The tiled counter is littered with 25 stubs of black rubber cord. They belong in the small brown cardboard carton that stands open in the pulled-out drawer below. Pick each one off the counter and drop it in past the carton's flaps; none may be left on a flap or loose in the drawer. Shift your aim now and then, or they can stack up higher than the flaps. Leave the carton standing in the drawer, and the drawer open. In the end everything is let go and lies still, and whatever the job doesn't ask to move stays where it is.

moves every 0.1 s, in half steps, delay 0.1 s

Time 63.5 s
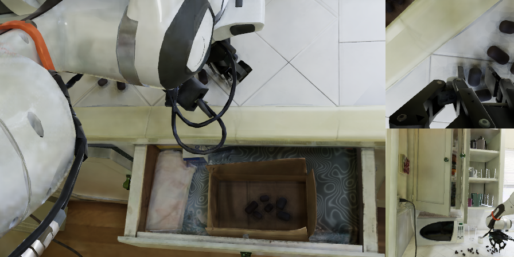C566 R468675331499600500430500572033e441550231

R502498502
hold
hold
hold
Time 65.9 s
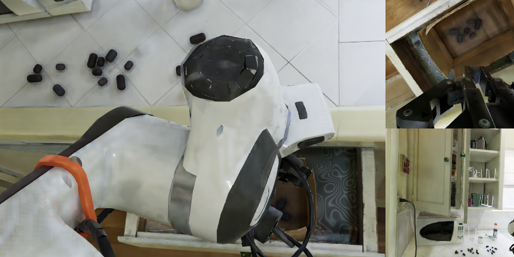C566 R484677287500600497417501556016e450536206

R502628483506488499490
R505602497503492497490
R509564502503494497490
R510530508503496497490
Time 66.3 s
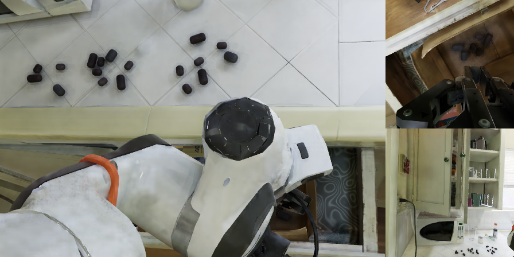C566 R483695282499600497415500552016e448541218

R512508509506496499490
R510498508508496498490
R507496505508498500490
R507498503506498501490
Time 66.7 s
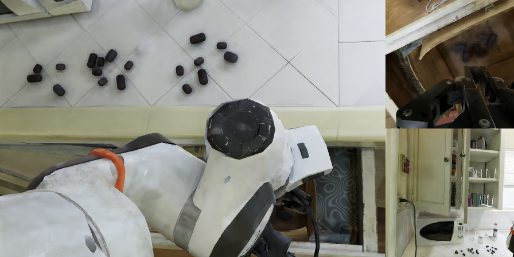C566 R483698283500600497414501552016e448543222

R504498499
hold
R499500496
R497500497
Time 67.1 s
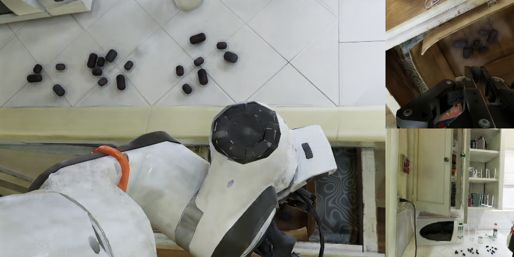C566 R484698284500600499414500551016e448543222

R497500497
R497498497
hold
hold
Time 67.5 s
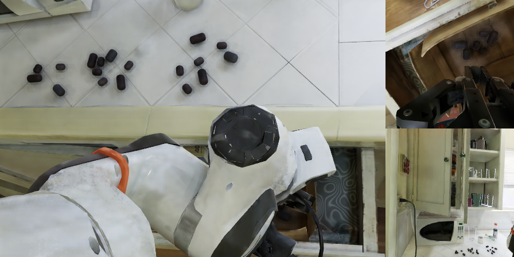C566 R484698283500600499414500551016e448543222

hold
hold
hold
hold
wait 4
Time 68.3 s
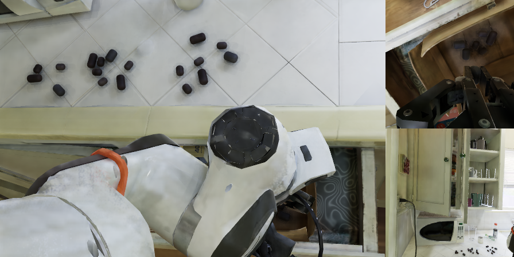C566 R484698283500600500414500551016e448543221

hold
R500500500500500500518
R500500500500500500518
R500482500500500500518
R500464500500500500509
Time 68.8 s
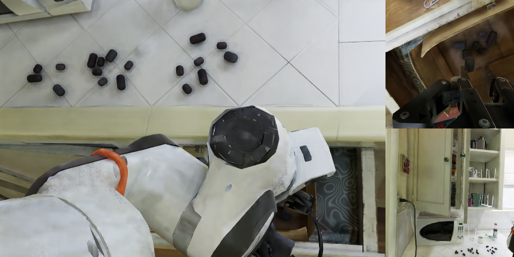C566 R484698283499600500414500551029e448543221

R499418504500490498500
R495380503498482500500
R483346524498456502500
R474326541499432504500
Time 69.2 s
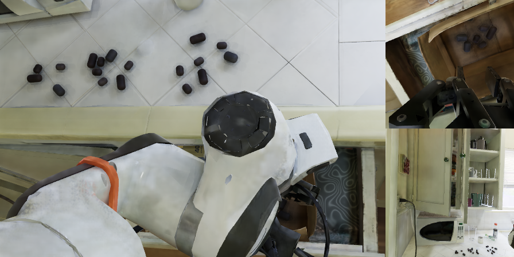C566 R485688285501600500410501544034e449539214

R469342581498406502500
R468366612498388500500
R467416645495378497500
R466462668492372494500
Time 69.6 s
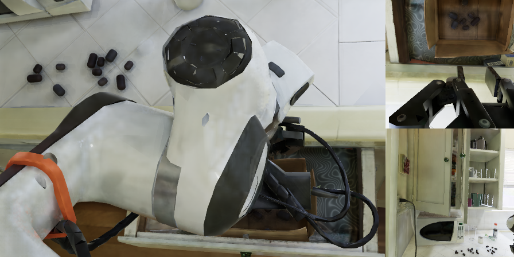C566 R480664296498600503400498499034e450535201

R466498682492378494500
R467524690490384494500
R473544677490404494500
R479554659491420496500
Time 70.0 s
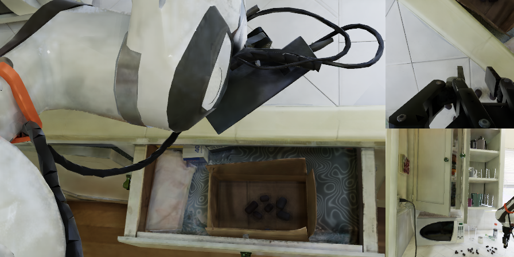C566 R474658319499600504418501442034e447539213

R488564626491444496500
R492568598491460498500
R496568564492476500500
R497566540494486501500
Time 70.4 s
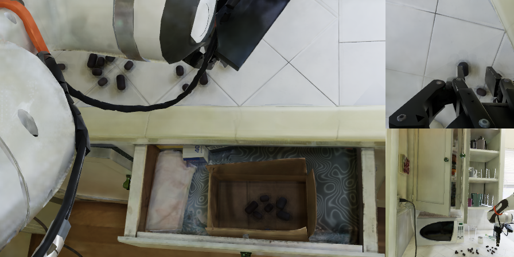C566 R472664335501600502439502421034e444548229

R497556521494494501500
R496546511
R496538509
R494532510
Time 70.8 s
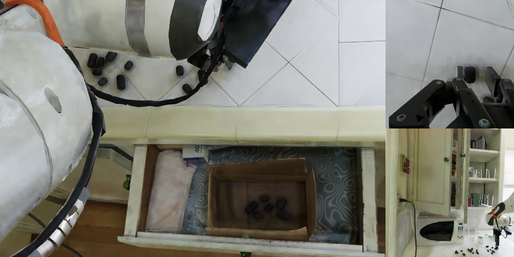C566 R472671337501600499441500419034e444552234

R494528512
R494524512
R494522512
R494520512
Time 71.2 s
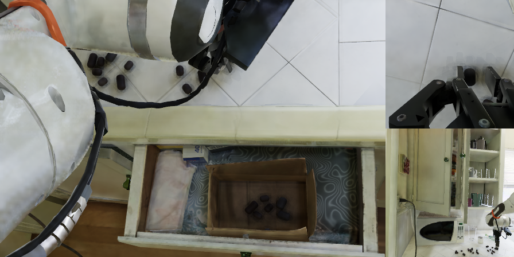C566 R472672336500600499441499419034e444552234

R494520512
R494520512
R496518511
R498512509
R500506508
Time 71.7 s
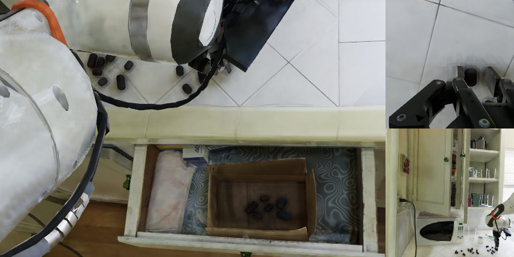C566 R471675337500600499442499419034e444553235

R502498508
R501496506
R501496504
hold
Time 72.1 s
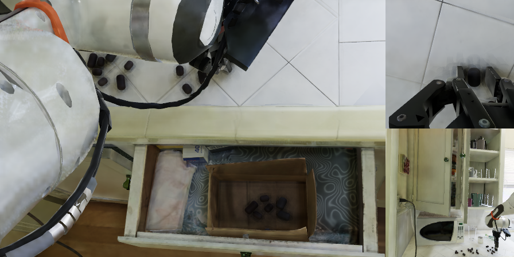C566 R471675338500600500442500419034e444554236

hold
hold
hold
hold
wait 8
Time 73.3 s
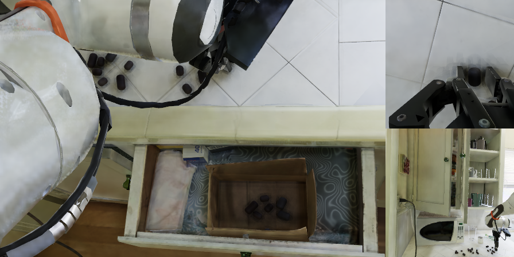C566 R471675338500600499442500419034e444554236

hold
R500498500500500500467
R500498500500500500467
R502498500500500500471
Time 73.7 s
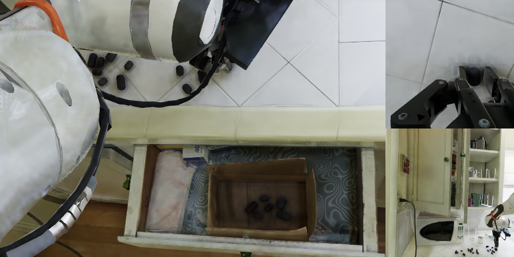C566 R471675338500600499442500419025e444554236

R502498498500500500481
R502486498500500500484
R500472498500500500484
R499446488500500500484
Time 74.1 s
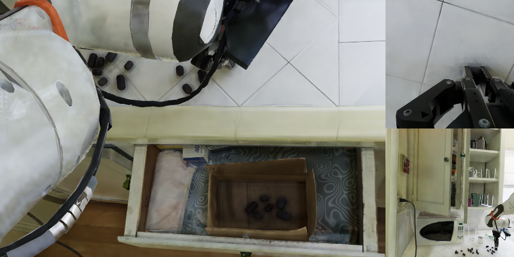C566 R471675338500600499442499419016e444554236

R501422475500502500490
R500418428502512500490
R500424385502522498490
R497452334499536496490
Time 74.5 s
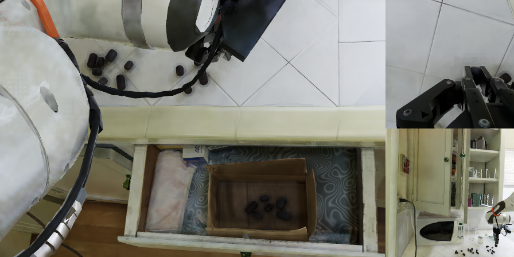C566 R471666336499600500440499420016e445550231

R490474301499544496490
R485498290502550498490
R481514289505554497490
R480548304505556497490
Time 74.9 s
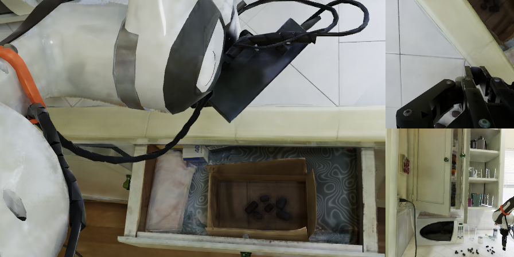C566 R472663313499600497425497434016e446540215

R477578321507554496490
R478616359508548498490
R482644395507544496490
R489646435505532497490
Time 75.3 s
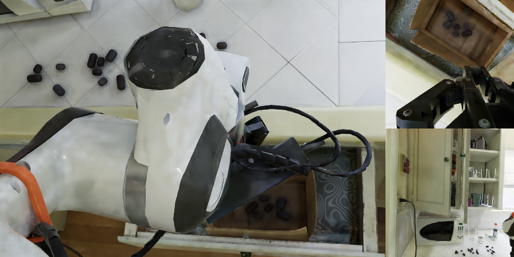C566 R471674289499600497411498455016e448535203

R494640464503522497490
R497614488503512495490
R502590500503504495490
R505556503503500495490
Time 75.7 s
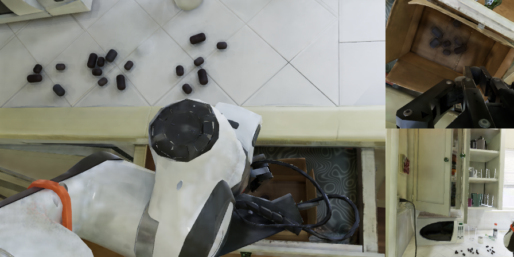C566 R469693282498600498406498466016e446539213

R510528506
R510508508
R508500508505500497490
R505498505505500497490
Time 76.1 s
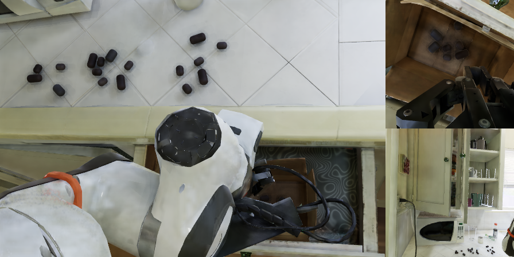C566 R469698282499600497406498467016e445541219

R503500503
hold
R501502496
R499502494
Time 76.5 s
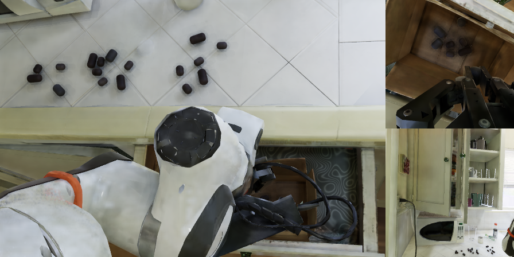C566 R470697284500600499406500467016e445541219

R499502494
R499500496
hold
hold
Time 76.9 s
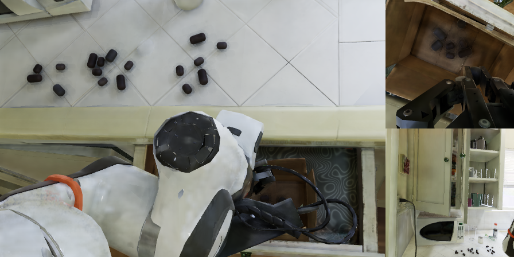C566 R470698283500600500406500467016e445542219

hold
R498498500500500500518
R498498500500500500518
R498480500500500500517
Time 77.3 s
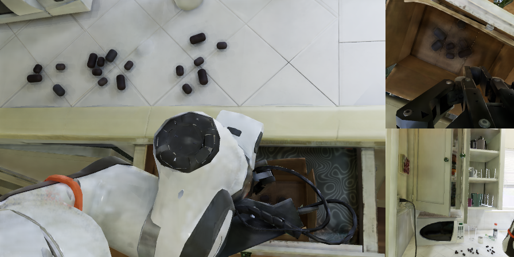C566 R470698283500600500406500467020e445541219

R498462500500500500508
R499414504500494500500
R497372505498490502500
R493338522499472504500
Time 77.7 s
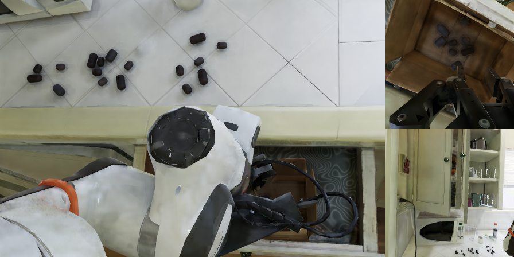C566 R470694284502600500407502463033e446540215

R491316541499458504500
R492334580499440504500
R493360612497428503500
R498412644494418499500
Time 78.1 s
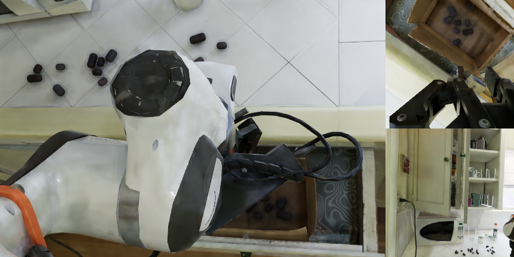C566 R469670293500600503417502444033e448534201

R499458668491416498500
R499494685491416498500
R498518697489418498500
R500536697489428498500
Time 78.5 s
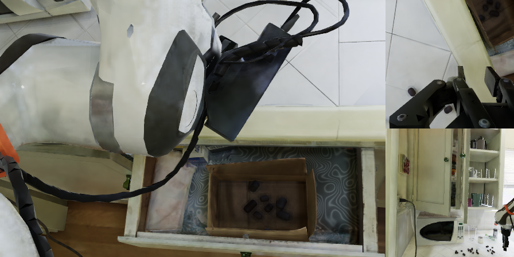C566 R468658315500600504447504415033e446537209

R501544693489436498500
R505562655492452500500
R505574620492466502500
R504574571492480502500
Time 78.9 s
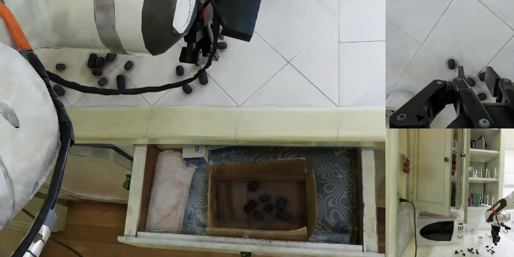C566 R467663339501600503475503403033e443548229

R502566534493490504500
R499548513495494503500
R497532503497496505500
R497516505
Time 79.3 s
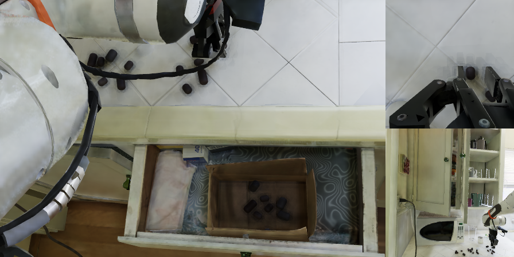C566 R467673344502600500481500402033e443556238

R497508507
R498504509
R498504509
R498504509
R498504509
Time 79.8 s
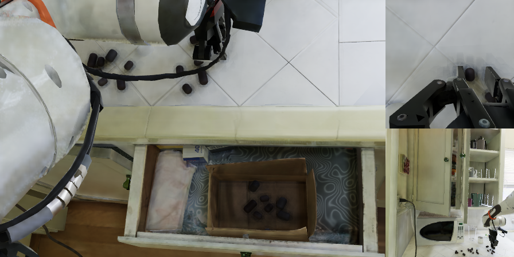C566 R467674343502600499482500402033e443556239

R500504508
R502504508
R501502506
R501502504
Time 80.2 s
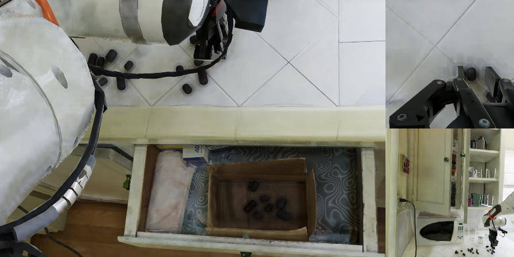C566 R467675344500600500482500402033e444557239

hold
hold
hold
hold
